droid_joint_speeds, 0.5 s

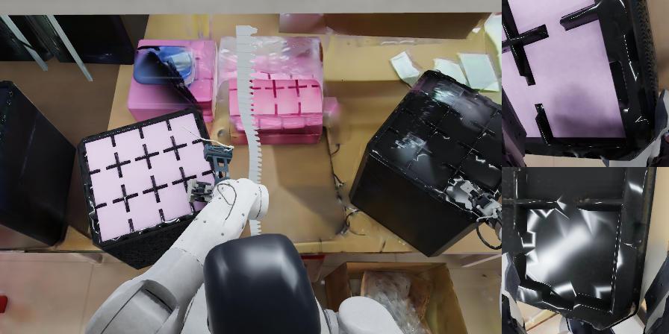R joints 138 -49 -127 -105 54 23 57, 306 -567 337, 68 -9 -73, -53 -74 -40, 110. L joints 88 98 -126 -114 -94 39 -47, 347 119 294, 41 38 -83, 8 -92 -38, 109. Camera -5 -4 1216, 42 1 -91, 0 -100 -1

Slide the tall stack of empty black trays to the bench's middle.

[0.02, -0.01, 0.02, -0.06, 0.02, 0.06, -0.03, 0.15, -0.06, -0.04, 0.00, -0.09, 0.00, -0.01, 0.04, 0.15]
